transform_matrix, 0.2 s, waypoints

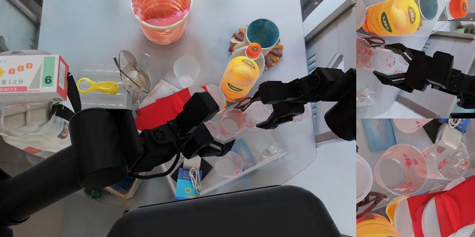R 336 -224 87, -3 50 -86, 100 4 -1, 61. L 294 -94 215, 26 -75 -61, -90 -41 12, 87. Camera 159 20 898, 23 -3 -97, -14 -99 0
right matrix: -0.028 0.999 -0.027 0.336 0.864 0.038 0.502 -0.224 0.503 -0.009 -0.864 0.087; gripper: 0.061
left matrix: 0.339 -0.905 0.258 0.294 -0.521 -0.409 -0.750 -0.094 0.784 0.120 -0.610 0.215; gripper: 0.087

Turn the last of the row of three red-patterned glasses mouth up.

right matrix: -0.020 1.000 -0.022 0.337 0.861 0.029 0.507 -0.224 0.508 -0.009 -0.861 0.097; gripper: 0.048
left matrix: 0.349 -0.897 0.270 0.292 -0.488 -0.420 -0.765 -0.090 0.800 0.135 -0.584 0.222; gripper: 0.088
